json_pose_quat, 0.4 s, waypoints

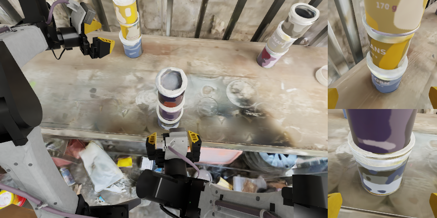R 217 -25 49, 94 -1 -35, 0 -100 3, 93. L 549 182 124, 49 -79 -36, -85 -53 3, 93. Camera 70 16 571, 41 -4 -91, -5 -100 2
{"right": {"position": [0.217, -0.025, 0.049], "rotation": [0.014, 0.823, 0.010, 0.568], "gripper": 0.093}, "left": {"position": [0.549, 0.182, 0.124], "rotation": [0.284, 0.727, -0.391, 0.488], "gripper": 0.093}}

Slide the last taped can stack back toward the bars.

{"right": {"position": [0.249, -0.011, 0.045], "rotation": [0.077, 0.758, -0.070, 0.644], "gripper": 0.094}, "left": {"rotation": [0.283, 0.727, -0.391, 0.488], "gripper": 0.094}}
